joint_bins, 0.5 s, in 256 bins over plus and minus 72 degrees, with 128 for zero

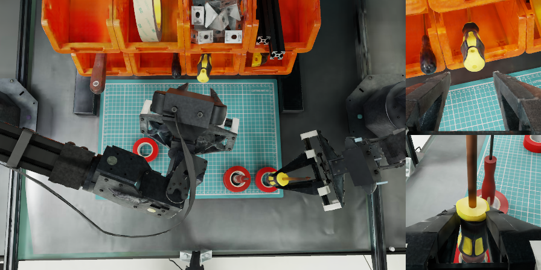R joints 43 -7 73 37 -50 -15, -147 -175 115, -23 91 -36, 97 25 0, 20. L joints -21 26 -8 60 89 -110, 5 -8 209, 85 -18 -49, -22 -98 -1, 39. Camera -146 -6 678, 16 -2 -99, -2 -100 2

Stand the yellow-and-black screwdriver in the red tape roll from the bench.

128 150 129 118 107 144 0 137 129 134 130 116 128 174
